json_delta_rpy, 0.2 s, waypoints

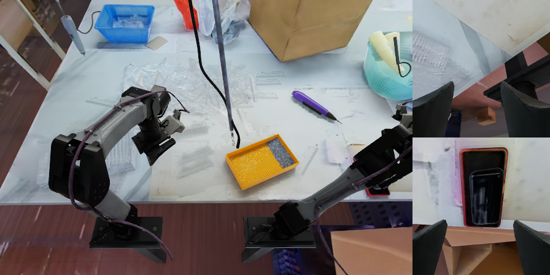R 205 -635 122, 33 6 -94, 3 -100 -5, 81. L 213 192 128, -4 1 -100, -75 -66 2, 57. Camera -173 -2 838, 54 0 -84, 0 -100 0

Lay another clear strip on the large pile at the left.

{"right": {"position": {"x": 6.9, "y": 14.4, "z": 25.5}, "rotation": {"roll": -1.9, "pitch": -0.1, "yaw": -0.3}, "grip": 0.94}, "left": {"position": {"x": -7.5, "y": -22.1, "z": 4.0}, "rotation": {"roll": -0.1, "pitch": -1.4, "yaw": 0.1}, "grip": 0.67}}
